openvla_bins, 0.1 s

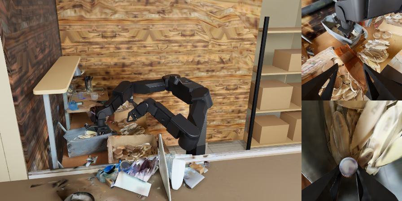R -335 244 1780, -4 95 31, -44 -29 85, 30. L -121 113 1640, -62 55 56, 48 -29 82, 63. Base. Camera 864, 0 -94 -34

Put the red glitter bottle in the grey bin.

128 128 128 128 128 128 0 128 128 128 128 128 128 163 128 128 128
